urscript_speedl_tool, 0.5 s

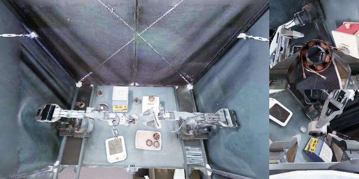R 68 823 178, -88 47 3, -34 -68 65, 65. L 11 841 185, 87 48 -1, -44 81 39, 57. Camera 1151, 1 90 44, 100 -1 0

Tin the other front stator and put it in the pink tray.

speedl(in_tool([-0.001, -0.001, 0.012, 0.00, 0.00, 0.00]), a=5) # right
rq_move(0) # right
speedl(in_tool([0.007, 0.001, -0.008, 0.08, -0.03, 0.42]), a=5) # left
rq_move(81) # left
